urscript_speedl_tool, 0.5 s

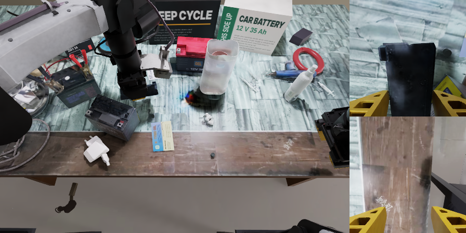R 343 416 153, 25 97 0, 4 -1 -100, 43. L -103 443 335, 8 99 -6, 20 -8 -98, 42. Camera 511, 0 87 49, 100 1 0

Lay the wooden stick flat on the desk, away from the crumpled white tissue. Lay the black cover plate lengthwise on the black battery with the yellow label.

speedl(in_tool([0.000, 0.000, 0.000, 0.00, 0.00, 0.00]), a=5) # right
rq_move(136) # right
speedl(in_tool([-0.086, 0.093, -0.051, -0.08, 0.04, 0.75]), a=5) # left
rq_move(149) # left
